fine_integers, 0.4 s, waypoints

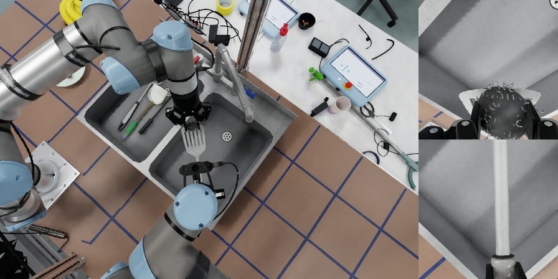R 430 -250 291, -2 -2 -100, 76 -65 0, 20. L 581 -79 314, -27 -30 -91, 75 -67 0, 39. Camera 492 -229 976, 13 12 -98, 64 -77 -1
43047,-25001,29065,28459,13040,-357,1967,58052,-7912,31405,26624,11908,-5690,3939

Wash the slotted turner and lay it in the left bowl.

43039,-25000,29073,28475,13021,-358,0,57149,-8902,30775,26587,11882,-5707,0
